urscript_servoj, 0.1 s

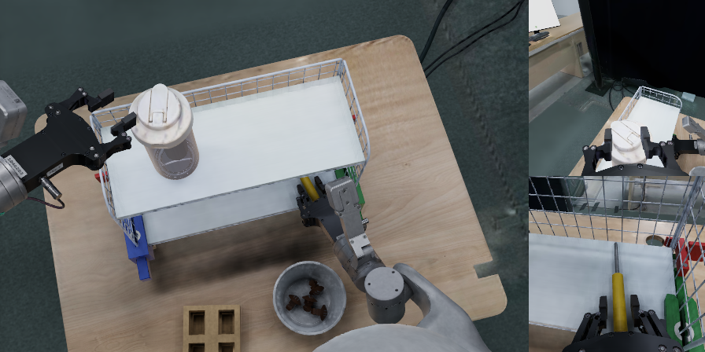R joints -17 15 -28 -100 13 12 -19, 422 -92 97, 89 18 -42, 20 -98 0, 28. L joints -70 81 61 -108 -80 22 -37, 454 170 517, 47 -84 -28, -87 -50 0, 35. Camera 110 77 1217, 30 -8 -95, -25 -97 0
servoj([-0.2901, 0.2562, -0.4942, -1.7483, 0.2311, 0.2062, -0.3285]) # right
rq_move(155) # right
servoj([-1.2179, 1.4146, 1.0729, -1.8843, -1.4035, 0.3816, -0.6524]) # left
rq_move(130) # left

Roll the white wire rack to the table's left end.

servoj([-0.2901, 0.2550, -0.4959, -1.7447, 0.2294, 0.2048, -0.3292]) # right
rq_move(152) # right
